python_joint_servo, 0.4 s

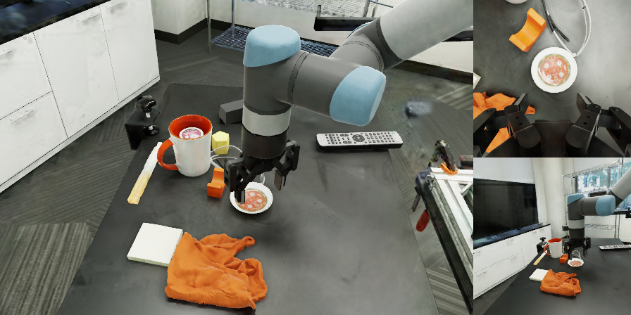R joints -208 -79 124 -135 -90 32, 467 -99 69, 1 0 -100, -87 -50 -1, 73. Camera 487 404 577, 4 -76 -65, -100 -6 1
arm.servo_j([-3.636, -1.380, 2.170, -2.365, -1.569, 0.552])
arm.gripper.move(0.073)

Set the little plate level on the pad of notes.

arm.servo_j([-3.643, -1.345, 2.179, -2.401, -1.568, 0.545])
arm.gripper.move(0.077)
